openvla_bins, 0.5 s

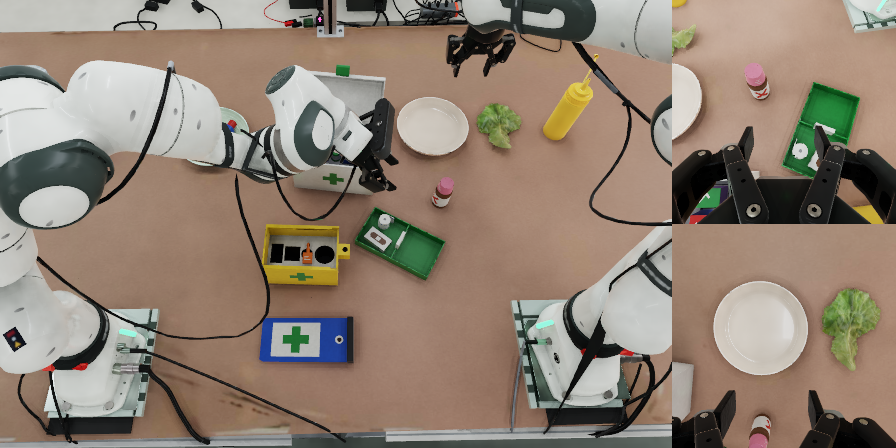R 309 -348 1063, 0 44 90, 100 -2 0, 66. L 125 -108 1029, 63 41 66, -14 90 -42, 65. Camera 1070, 0 -44 -90

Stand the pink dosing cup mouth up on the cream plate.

128 128 128 128 128 128 191 169 114 149 126 136 125 187
